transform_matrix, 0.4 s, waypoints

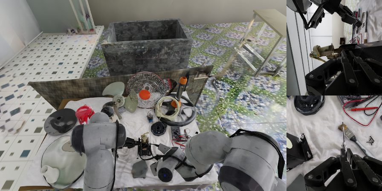R 316 -77 69, 54 -16 -83, -45 -88 -13, 10. L 400 105 148, -7 -100 0, -1 0 -100, 11. Camera -58 73 1108, 69 -2 -72, -6 -100 -3
right matrix: 0.709 -0.453 0.540 0.316 -0.445 -0.882 -0.156 -0.077 0.547 -0.130 -0.827 0.069; gripper: 0.010
left matrix: -0.998 -0.006 -0.068 0.400 0.068 -0.002 -0.998 0.105 0.006 -1.000 0.002 0.148; gripper: 0.011

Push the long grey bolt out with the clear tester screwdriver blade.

right matrix: 0.066 -0.938 0.341 0.330 -0.934 -0.178 -0.309 -0.122 0.351 -0.298 -0.888 0.103; gripper: 0.000
left matrix: -0.998 -0.003 -0.069 0.400 0.069 -0.001 -0.998 0.104 0.003 -1.000 0.001 0.148; gripper: 0.000
